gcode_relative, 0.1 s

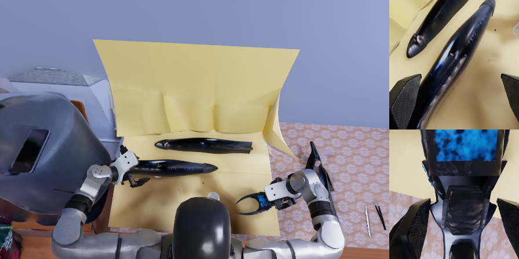R 208 -247 67, -12 32 -94, 94 33 -1, 64. L 255 204 160, 41 -62 -67, -82 -56 2, 79. Camera -23 21 1053, 44 2 -90, 7 -100 1

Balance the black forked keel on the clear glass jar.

T1 G91 G1 X-0.4 Y14.9 Z2.7 A0.0 B0.0 C-0.2 S22.8
T2 G91 G1 X0.0 Y0.0 Z0.0 A0.0 B0.0 C0.0 S79.8
